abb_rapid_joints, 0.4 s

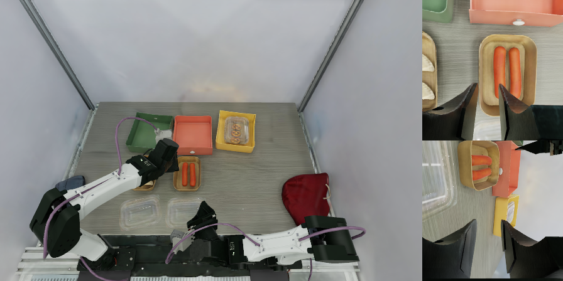R joints 91 73 29 6 54 -46, 148 -39 135, 80 47 -37, 41 1 91, 30. L joints -40 90 64 -23 -21 -35, 337 83 131, 69 -11 -72, 1 -99 16, 26. Camera -92 -46 940, 55 -3 -83, -1 -100 3
T_ROB_R: MoveAbsJ [90.5,72.7,28.7,5.6,54.0,-45.8], vmax, fine, tool0;
T_ROB_R: g_MoveTo 30.2;
T_ROB_L: MoveAbsJ [-40.1,90.4,63.9,-23.3,-21.3,-35.2], vmax, fine, tool0;
T_ROB_L: g_MoveTo 26.2;

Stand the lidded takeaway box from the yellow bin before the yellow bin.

T_ROB_R: MoveAbsJ [76.8,69.5,26.8,10.3,46.9,-40.5], vmax, fine, tool0;
T_ROB_R: g_MoveTo 25.9;
T_ROB_L: MoveAbsJ [-40.1,90.4,63.9,-23.3,-21.2,-35.2], vmax, fine, tool0;
T_ROB_L: g_MoveTo 27.1;
